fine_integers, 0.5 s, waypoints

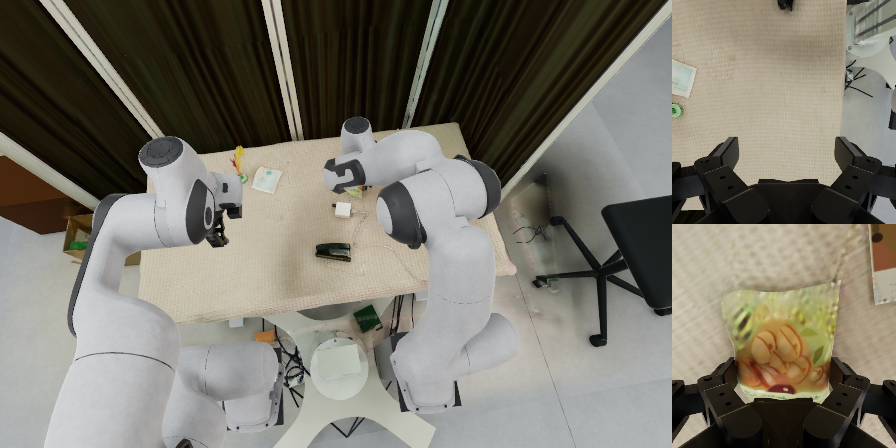R 588 -109 20, 0 0 -100, -42 -91 0, 79. L 338 248 320, 4 0 -100, -100 -1 -4, 85. Camera -22 -8 1104, 39 -2 -92, -9 -100 -1
58805,-10935,2038,30676,-6734,71,7891,33849,24813,31961,-22161,21889,-392,8498

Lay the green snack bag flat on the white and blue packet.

58810,-10860,5709,30684,-6720,17,7900,33849,24813,31961,-22161,21889,-392,8499
